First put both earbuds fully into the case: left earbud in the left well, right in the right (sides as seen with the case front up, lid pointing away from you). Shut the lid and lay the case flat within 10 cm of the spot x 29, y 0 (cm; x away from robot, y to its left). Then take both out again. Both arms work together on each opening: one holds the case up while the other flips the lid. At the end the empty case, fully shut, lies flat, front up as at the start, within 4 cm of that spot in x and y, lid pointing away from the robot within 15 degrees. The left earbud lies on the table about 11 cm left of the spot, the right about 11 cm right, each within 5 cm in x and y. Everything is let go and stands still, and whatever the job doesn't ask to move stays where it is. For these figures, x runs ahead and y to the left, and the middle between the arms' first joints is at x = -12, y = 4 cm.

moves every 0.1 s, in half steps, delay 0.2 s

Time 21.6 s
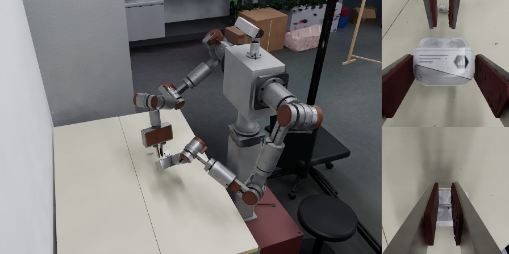C534 R459800627507599488587500550018e480763702 L465804617462565566586500551053e565785539

R500482500511498506500
R500494500
hold
hold
hold
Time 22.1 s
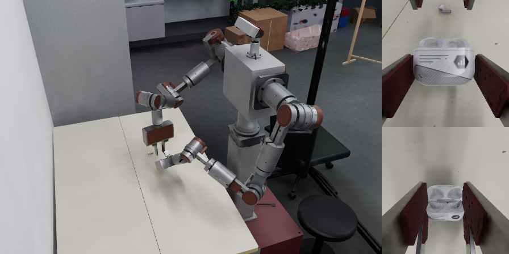C534 R459796627501600497586500551032e478758697 L465804617462565566586500551053e565785539

Re500500500
R497504503500494500500e497502503
R492506506501484502500e493502510
R487508510499478503500e489502514
R484512514499472503500e487502519
R480514518501466502500e486502522
R478516519501462502500e484500523
R477516521501460502500e482500528
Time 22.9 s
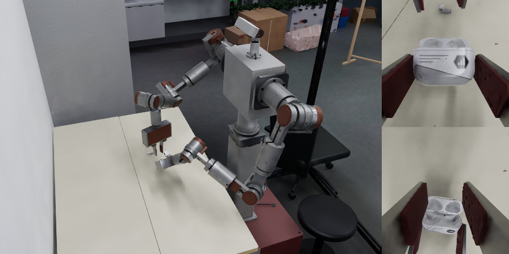C534 R456798630500600498575501567032e476759701 L465804617462565566586500551053e565785539

R474518525501456502500e479500531
R473520528501452502500e480502533
R474520529501452502500e481502535
R474520529501450502500e480500538
R475522531501450502500e480500538
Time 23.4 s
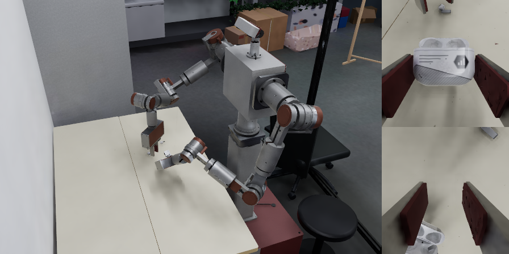C534 R450803636500600499540501592032e471759708 L465804617462565566586500551053e565785539

R475522533501450502500e482500537
R475520533503450501500e482498537
R477520532503454501500e483496534
R479518531502456499500e485498535
R482518532502458499500e487498534
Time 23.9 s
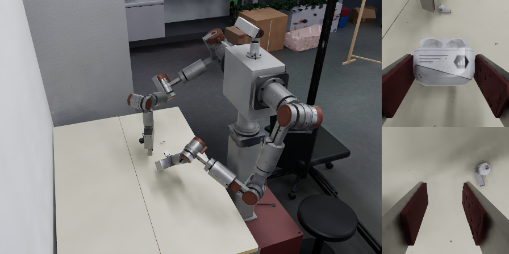C534 R444809644499600499492501600032e467759718 L465804617462565566586500551053e565785539

R483516530500462500500e488498532
R486514526500466500500e491498528
R488512523502472499500e492498521
R490510518502478499500e492498517
R492506512500484500500e495498513
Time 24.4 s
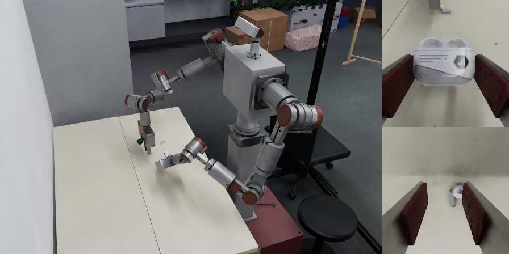C534 R440813651500600500457500590032e463758725 L465804617462565566586500551053e565785539

R497504508500492500500e498500510
Re500500504
hold
hold
hold
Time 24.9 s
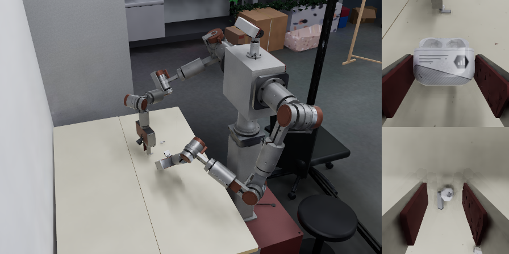C534 R439814654501600501448500586032e463758728 L465804617462565566586500551053e565785539

hold
R498504501
R498508501
R500508500
R500508500500498500500e519520494
R500506500e522522490
R504506500
R502506499
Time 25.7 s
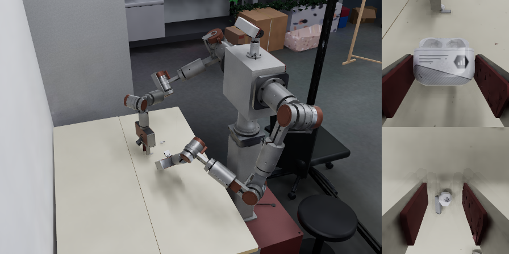C534 R438815654500600500447500585032e464760727 L465804617462565566586500551053e565785539

R500506500
R500506500
R500504500e518516492
R500504500e520518491
R504506498
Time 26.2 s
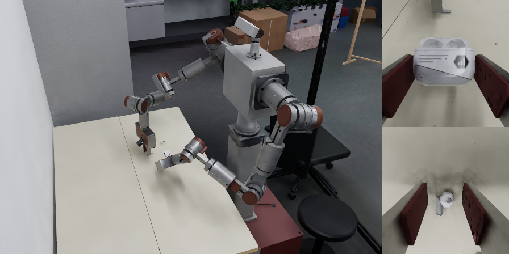C534 R438817654500600500447500585032e466761727 L465804617462565566586500551053e565785539

R502506499
R500506500
R500504500
R500504500e515512493
R500504500e516514493
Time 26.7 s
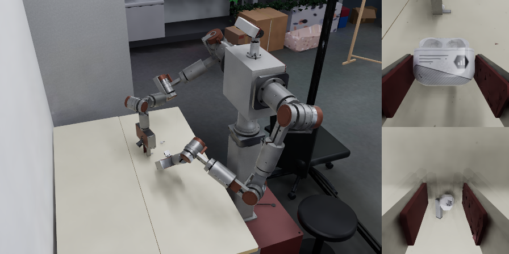C534 R439818654500600500447500585032e468764725 L465804617462565566586500551053e565785539

R502506499
R502504499
hold
hold
hold
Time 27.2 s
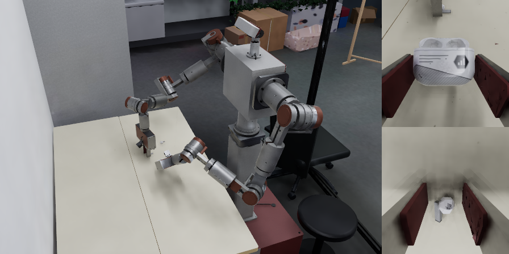C534 R439819654500600500447500585032e470765724 L465804617462565566586500551053e565785539

hold
R501502502498502501495
R503502501498502501495
R503502501500500500494
R500500500500500500494
R500500500500502500494
R500500500500502500494
R500500500500500500494
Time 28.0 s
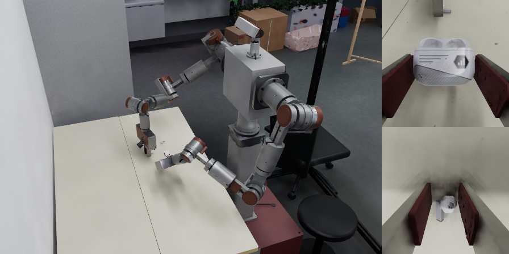C534 R439819654500600500447500585024e471766725 L465804617462565566586500551053e565785539

R498500501500500500494
R500500500500500500494
R500500500500500500494
R500500500500500500495
R500500500500500500507
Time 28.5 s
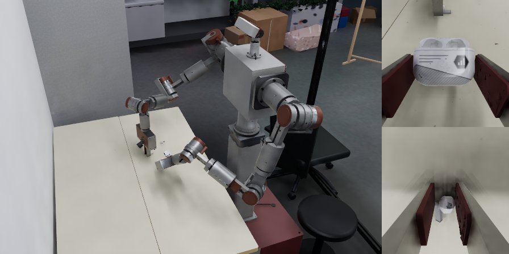C534 R439819654500600500448500585018e471766725 L465804617462565566586500551053e565785539

R500488500
R500476500
R500472500
R500472500e503500488
R500470500e505500487
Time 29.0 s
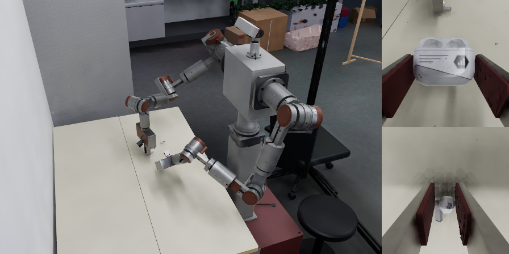C534 R439817654500600500448500585018e470765724 L465804617462565566586500551053e565785539

R502484499
R500484500
R500476500
R499472498
R500472500
